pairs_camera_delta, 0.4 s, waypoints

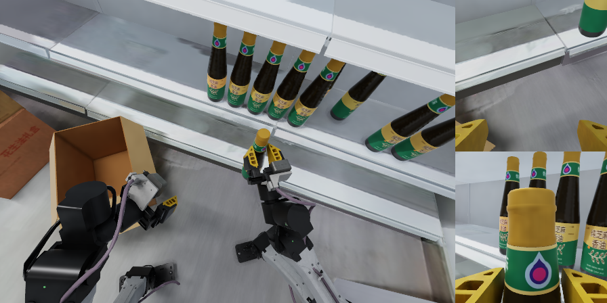R 89 -6 490, -19 -97 13, 98 -17 13, 41. L -172 105 485, 47 -30 83, 76 62 -21, 65. Camera 905, 11 -46 -88

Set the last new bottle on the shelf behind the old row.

R: position x=+64 y=-8 z=-60 rotation rx=+5.8 ry=-0.5 rz=+6.5 grip=-41 | L: position x=-4 y=+4 z=+16 rotation rx=-3.0 ry=-0.9 rz=-0.5 grip=+1
